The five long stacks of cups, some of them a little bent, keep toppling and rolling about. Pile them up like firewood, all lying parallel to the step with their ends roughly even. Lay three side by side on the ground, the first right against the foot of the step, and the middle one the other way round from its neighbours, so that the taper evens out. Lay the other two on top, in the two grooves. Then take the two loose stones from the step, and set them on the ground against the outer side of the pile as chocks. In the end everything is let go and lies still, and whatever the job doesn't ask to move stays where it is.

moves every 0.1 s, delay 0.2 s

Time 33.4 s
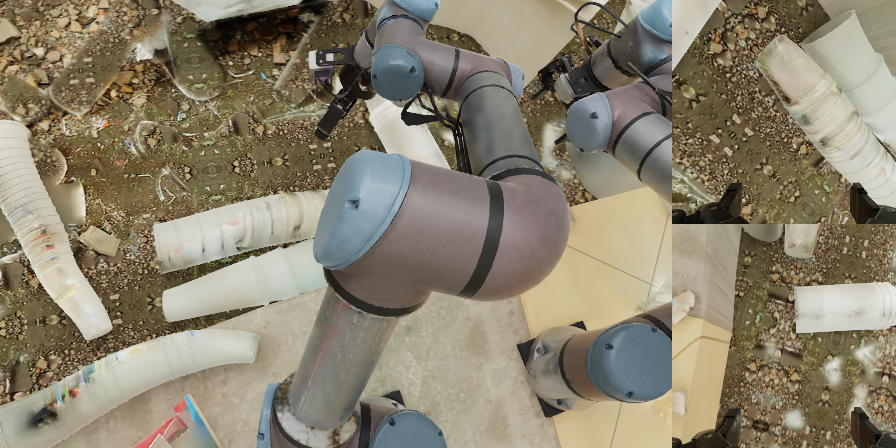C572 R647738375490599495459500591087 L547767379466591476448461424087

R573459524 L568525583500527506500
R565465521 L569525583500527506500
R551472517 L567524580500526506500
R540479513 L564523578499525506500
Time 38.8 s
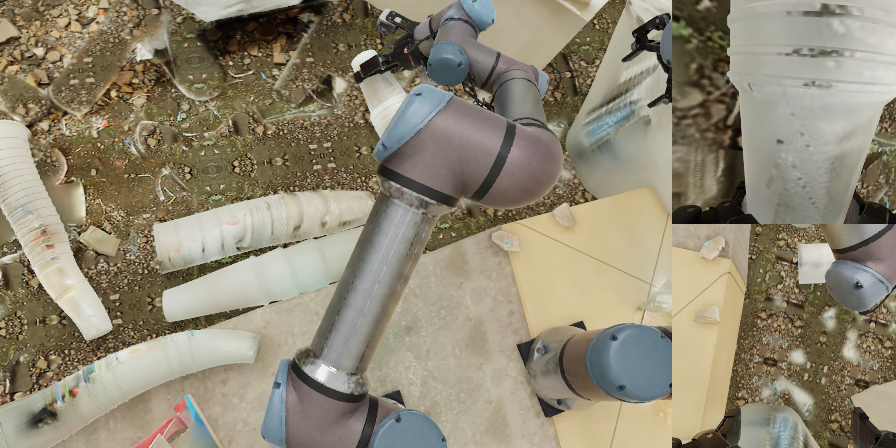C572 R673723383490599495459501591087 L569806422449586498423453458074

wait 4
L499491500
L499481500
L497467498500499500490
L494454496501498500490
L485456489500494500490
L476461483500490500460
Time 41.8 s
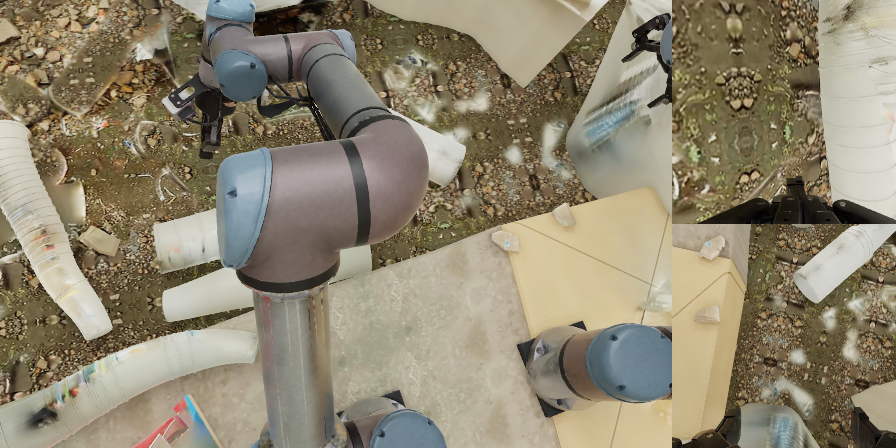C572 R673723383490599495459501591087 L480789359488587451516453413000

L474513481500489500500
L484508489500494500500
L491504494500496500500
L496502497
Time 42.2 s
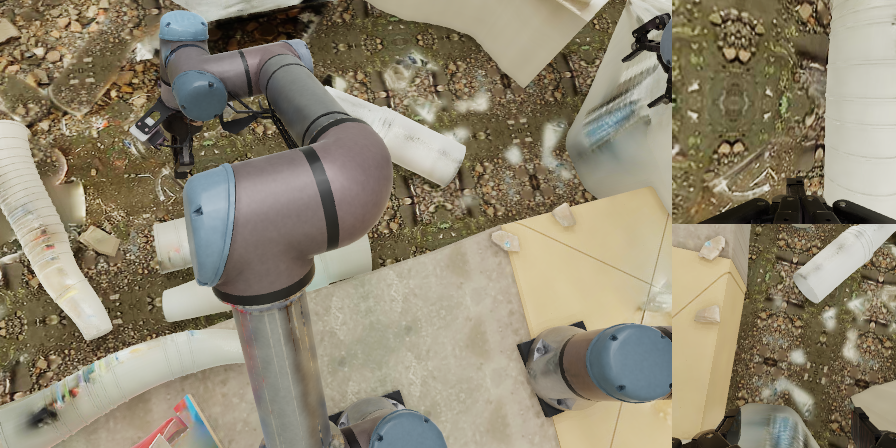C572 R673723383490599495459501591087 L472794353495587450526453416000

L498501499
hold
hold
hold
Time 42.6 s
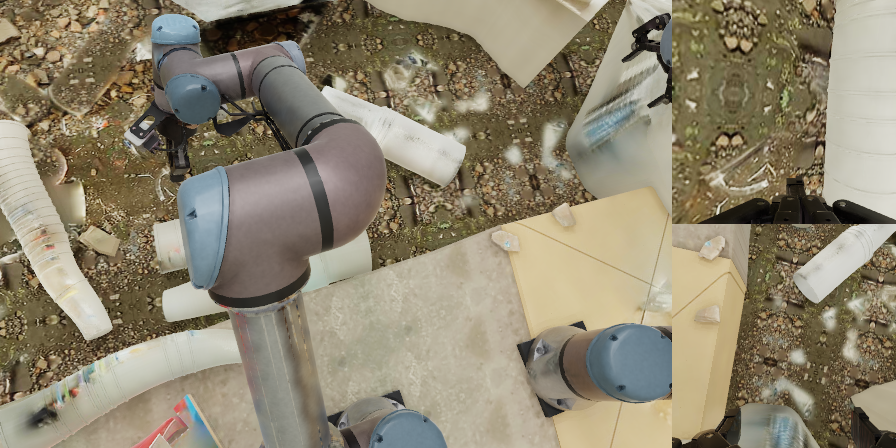C572 R673723383490599495459501591087 L471794352496587450528453416000

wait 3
L508499505500502500540
L516498511500504499540
L533495522500508498540
L548492532500511497540
L564489543500514496540
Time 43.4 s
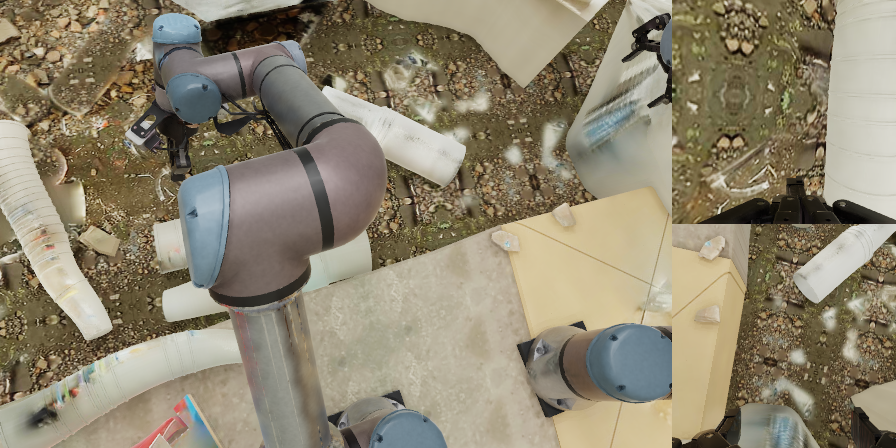C572 R673723383490599495459501591087 L473794353495586450527453416008

L576487551500516495540
L585486557500518494540
L590485560500519494540
L593485561500520493540
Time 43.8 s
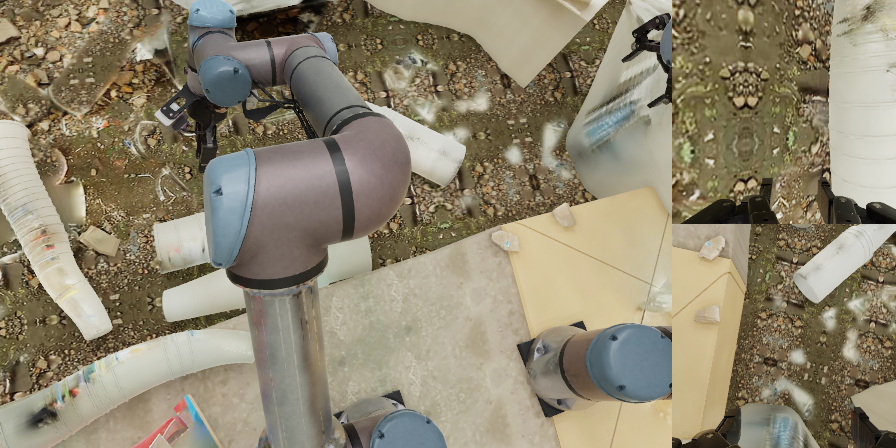C572 R673723383490599495459501591087 L491791366492587451513452413050

L594486561499520493532
L595486561499520493517
L595486561499520494508
L595486562499520494506
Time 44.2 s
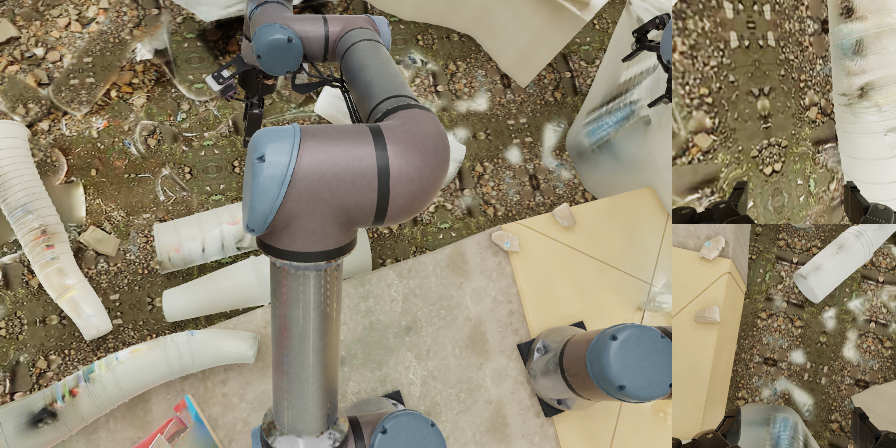C572 R673723383490599495459501591087 L513788380489587452496451413084

L595486562500520494500
L593486560500520494500
L590486558500519494500
L581488551500517494500
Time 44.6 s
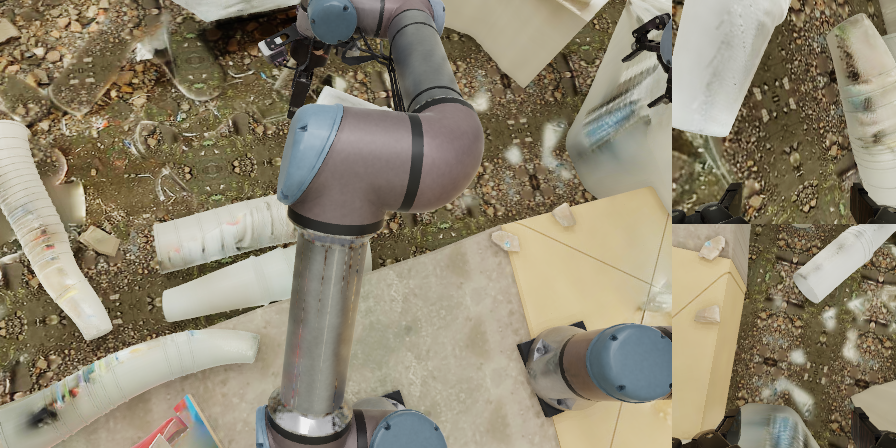C572 R673723383490599495459501591087 L535784395486587454479452415087

L572489545499515495500
L557492536499512496500
L545493528500510497500
L530496518500506498500
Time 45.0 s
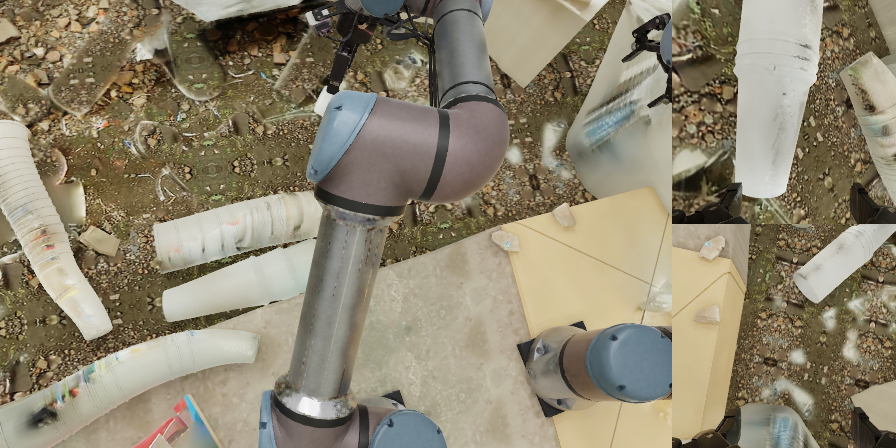C572 R673723383490599495459501591087 L551782405484588455468452418087

L518497511500504498500
L510499506
L505500503
L503500501
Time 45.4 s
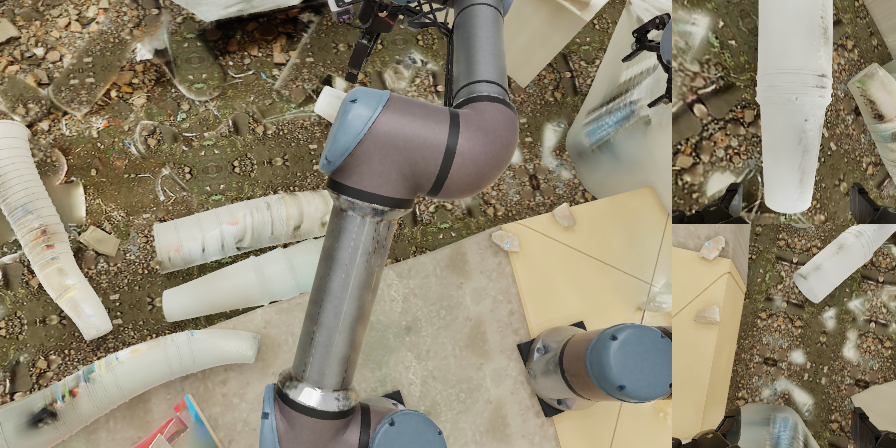C572 R673723383490599495459501591087 L558781410483588456463453420087

L502500501
hold
hold
hold
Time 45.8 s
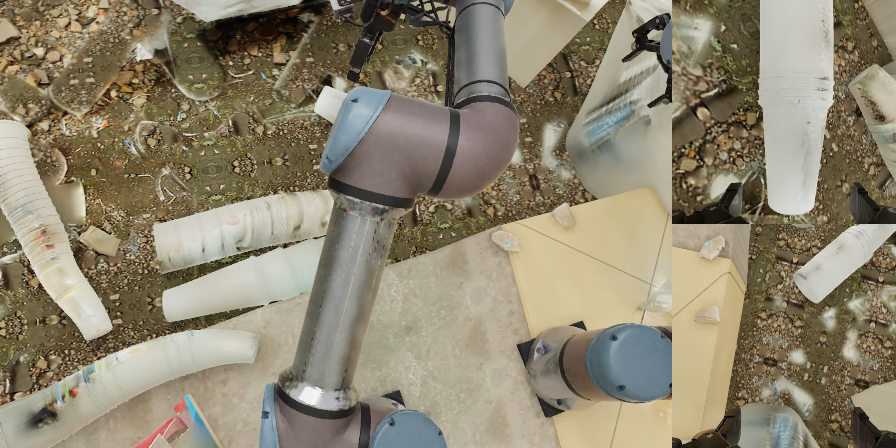C572 R673723383490599495459501591087 L559781410483588456462453420087

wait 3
L497507496
L495514492500500501500
L491528485
L488538480501500502500
L486542478
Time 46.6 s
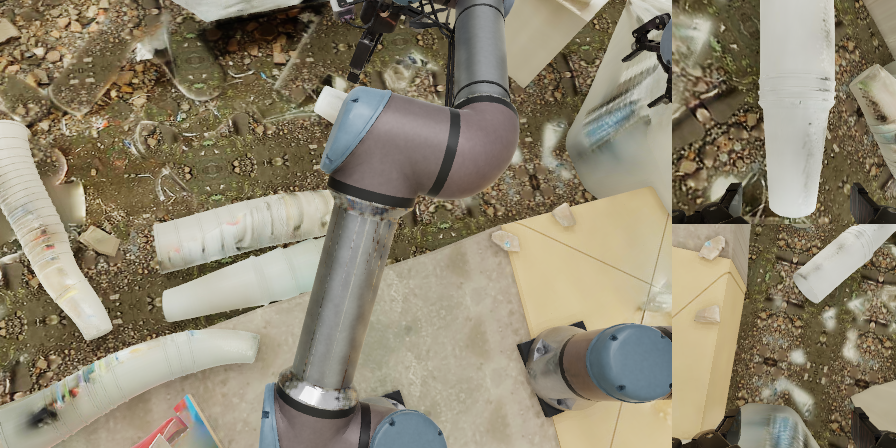C572 R673723383490599495459501591087 L558784408483588456462453420087

L486544477
L487541478
L489538480
L490535482
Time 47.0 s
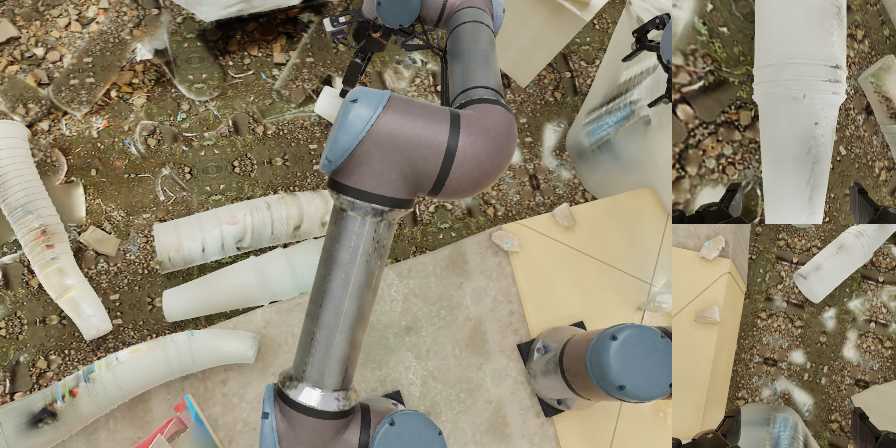C572 R673723383490599495459501591087 L556794404482588456463453420087

L491532483
L492529485
L493527486
L495519490
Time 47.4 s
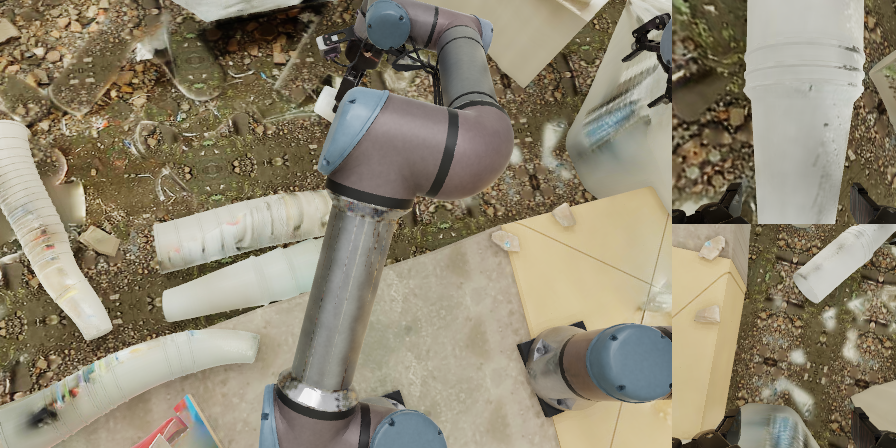C572 R673723383490599495459501591087 L554802400482588457463453420087

L496513493
L497507496
L498504498
L498502498
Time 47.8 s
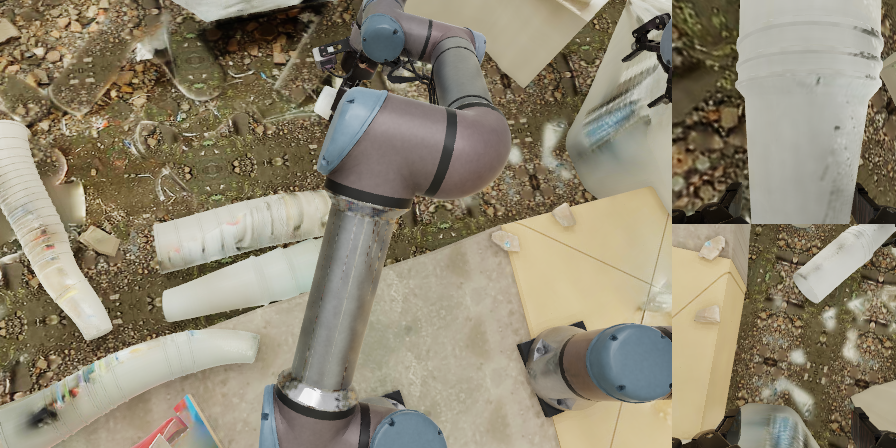C572 R673723383490599495459501591087 L553806397482588457463453420087

L498501499
L498501499
hold
hold
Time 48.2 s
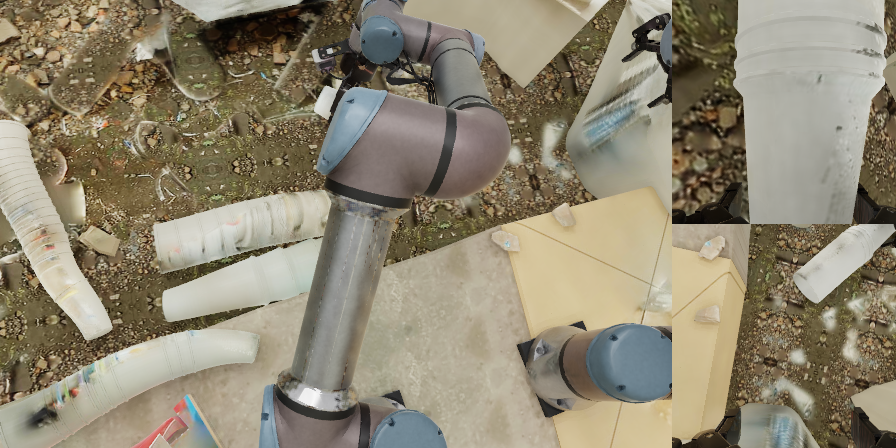C572 R673723383490599495459501591087 L552806397482588457463453420087

hold
hold
hold
L501500500500500500460
L501500500500500500460
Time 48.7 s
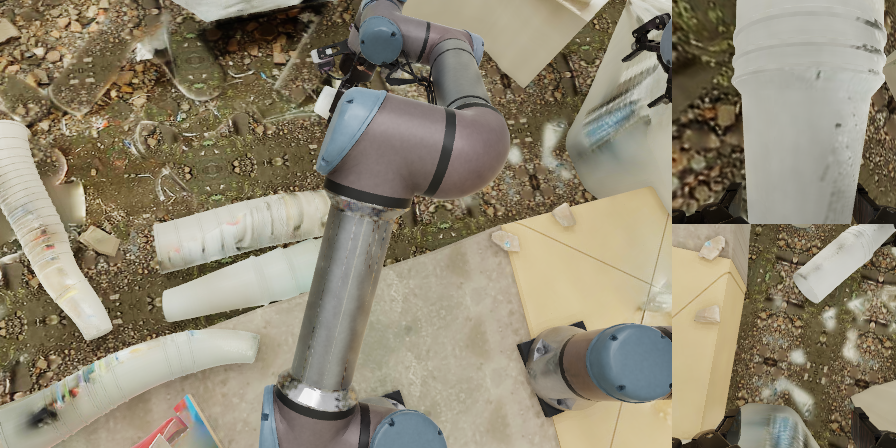C572 R673723383490599495459501591087 L552807397482588457463453420087

L501500500500500500460
hold
L500500500500500500460
L500500500500500500460
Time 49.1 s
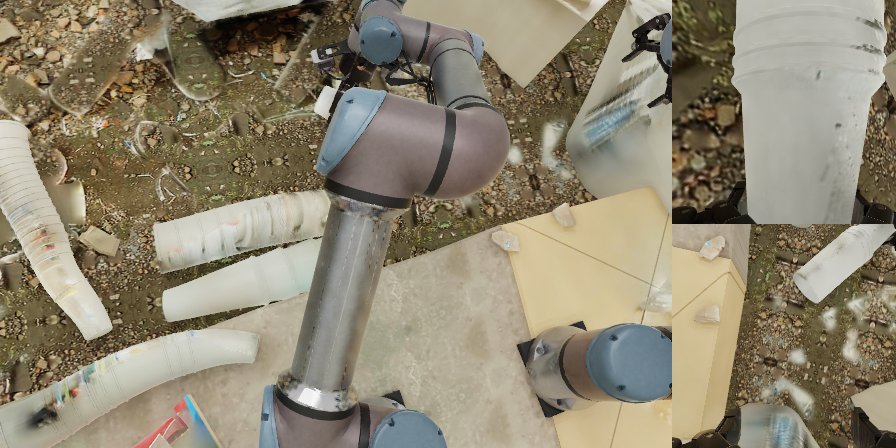C572 R673723383490599495459501591087 L552807397482588457463453420076

L500500500500500500460
L500500500500500500460
hold
hold
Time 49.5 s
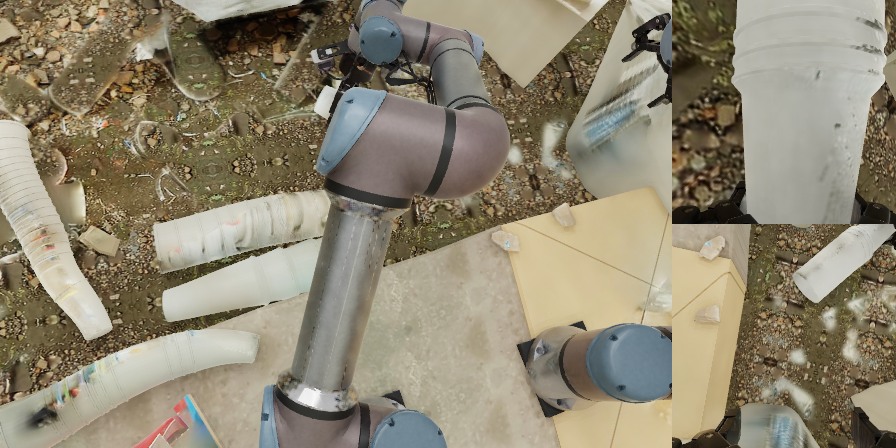C572 R673723383490599495459501591087 L552807397482588457463453420076

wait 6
L500490500
L500481500
L498468499
L496455499500499500490
L487456493500496500490
L479459489500494500490
L462471479500489500490
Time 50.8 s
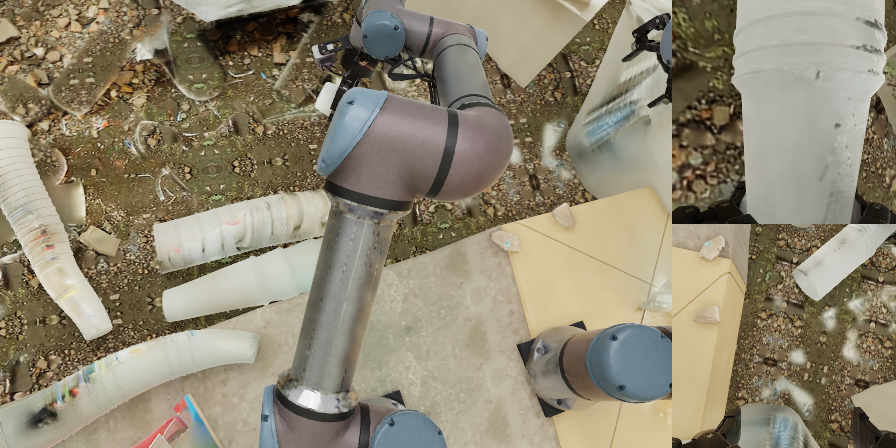C572 R673723383490599495459500591087 L552799397482588456463453420076

L450481472500486500490
L434490463500482500490
L423495456501479499490
L415498451501477499490
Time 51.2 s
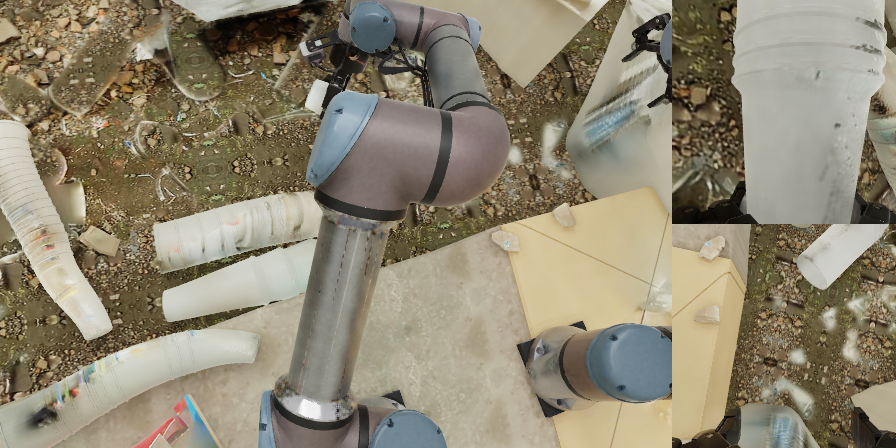C572 R673723383490599495459500591087 L542793391486588455471452417076

L410500449501475499490
L408501447500475499490
L407501447500474500490
L406501446500474500490
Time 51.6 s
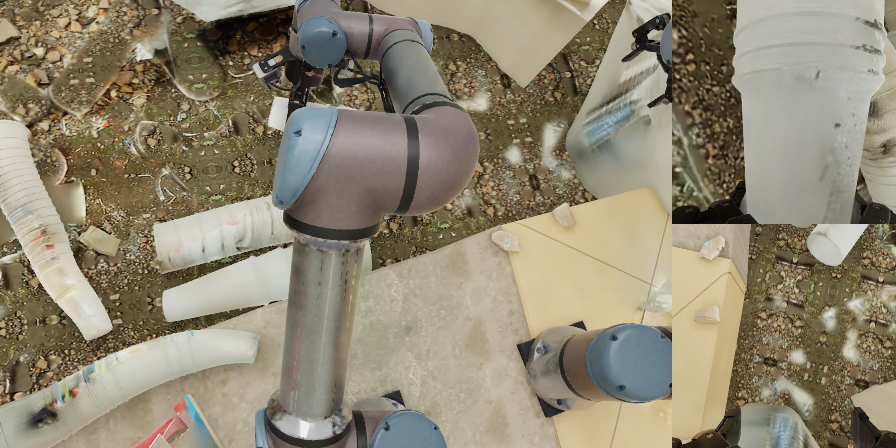C572 R673723383490599495459500591087 L522793380495588453487453413076

L406501446500474500490
L409501448500475500490
L413501450501476499490
L423501455501479499490
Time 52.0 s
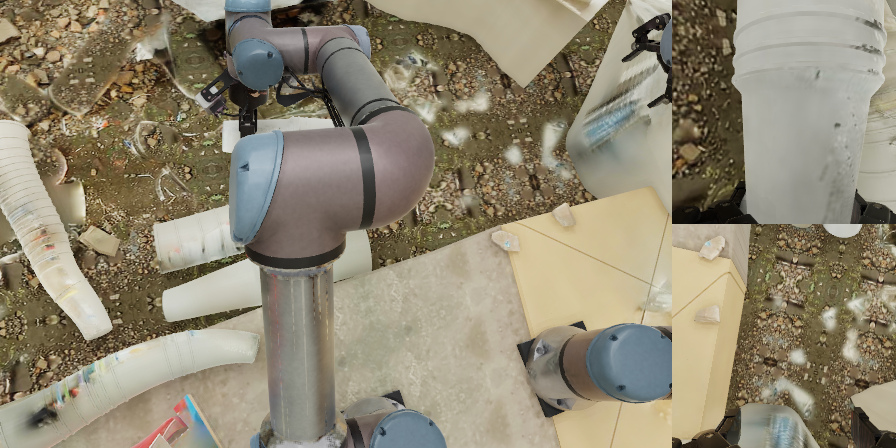C572 R673723383490599495459500591087 L497794366507588453508453412076

L432500460501481499490
L446500469500485500490
L457500476500489500490
L472500485500493500490
